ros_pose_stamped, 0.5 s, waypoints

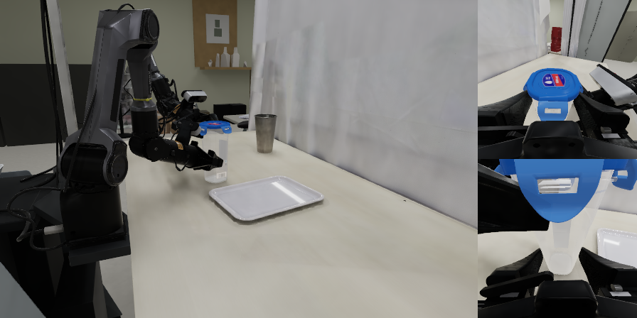R 280 -47 68, 81 45 -38, 48 -88 -1, 65. L 293 -19 148, 40 -88 -27, -91 -42 0, 73. Camera 48 -833 323, 36 88 -29, 93 -38 0
right_pose: {position: {x: 0.2797, y: -0.0467, z: 0.0684}, orientation: {x: -0.805, y: -0.204, z: -0.539, w: 0.140}}
right_gripper: {position: 0.0650}
left_pose: {position: {x: 0.2926, y: -0.0189, z: 0.1480}, orientation: {x: 0.669, y: -0.431, z: 0.510, w: 0.325}}
left_gripper: {position: 0.0727}

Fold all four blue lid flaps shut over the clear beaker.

right_pose: {position: {x: 0.2774, y: -0.0452, z: 0.0675}, orientation: {x: -0.805, y: -0.209, z: -0.537, w: 0.142}}
right_gripper: {position: 0.0559}
left_pose: {position: {x: 0.2935, y: -0.0198, z: 0.1473}, orientation: {x: 0.667, y: -0.431, z: 0.514, w: 0.324}}
left_gripper: {position: 0.0826}
